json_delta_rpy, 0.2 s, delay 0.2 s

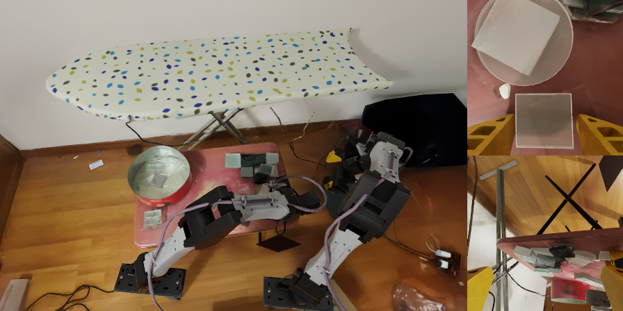R 380 -343 114, 22 47 -86, -97 15 -17, 94. L 264 -162 13, 41 6 -91, 12 -99 0, 51. Camera -98 -18 868, 57 3 -82, 8 -100 2

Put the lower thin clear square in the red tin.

{"left": {"position": {"x": 0.1, "y": 0.8, "z": 0.0}, "rotation": {"roll": -0.1, "pitch": -0.1, "yaw": 0.1}, "grip": 0.44}}
